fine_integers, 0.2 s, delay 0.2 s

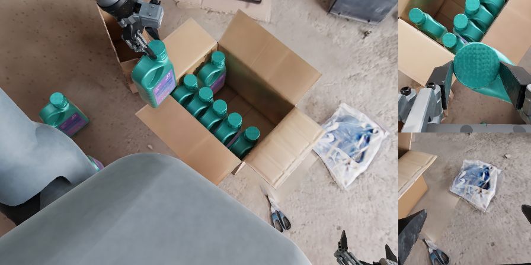R 300 -328 386, 79 22 -58, 29 -96 2, 101. L 371 350 495, 15 -33 -93, -90 -43 1, 47. Camera 82 8 1184, 24 17 -96, 58 -81 0
30013,-32823,38616,-26608,-4073,-13864,10140,37065,35025,49541,24578,-15493,4538,4744

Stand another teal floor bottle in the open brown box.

30013,-32824,38616,-26608,-4072,-13864,10140,43070,23463,49540,24127,-16075,4429,3374
